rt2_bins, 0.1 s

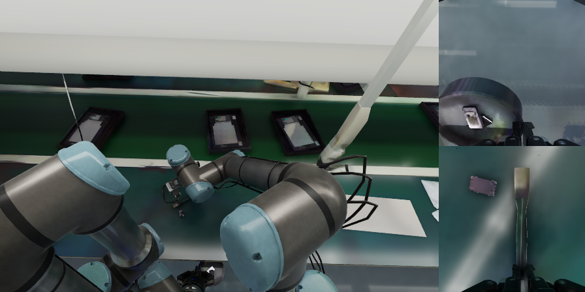R 381 59 29, 9 -15 -99, 84 54 -1, 9. L 92 35 -38, 56 -2 -82, -1 100 -3, 6. Camera -84 -26 935, 62 0 -78, 2 -100 2

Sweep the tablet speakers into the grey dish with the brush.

0 125 127 126 127 127 129 255 128 128 128 128 128 128 255
